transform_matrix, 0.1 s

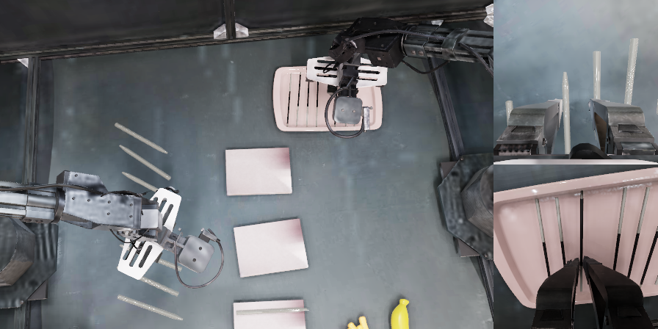R 267 -207 17, 1 1 -100, 20 98 1, 1. L -14 172 44, 0 0 -100, -87 49 0, 28. Camera -184 14 937, 32 -2 -95, -10 -100 -1
right matrix: -0.981 0.196 0.008 0.267 0.196 0.981 0.006 -0.207 -0.007 0.008 -1.000 0.017; gripper: 0.001
left matrix: -0.491 -0.871 -0.002 -0.014 -0.871 0.491 -0.001 0.172 0.002 0.001 -1.000 0.044; gripper: 0.028

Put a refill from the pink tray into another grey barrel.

right matrix: -0.981 0.192 0.002 0.265 0.192 0.981 0.010 -0.206 0.000 0.010 -1.000 0.014; gripper: 0.000
left matrix: -0.470 -0.882 0.001 -0.002 -0.882 0.470 -0.005 0.179 0.004 -0.003 -1.000 0.044
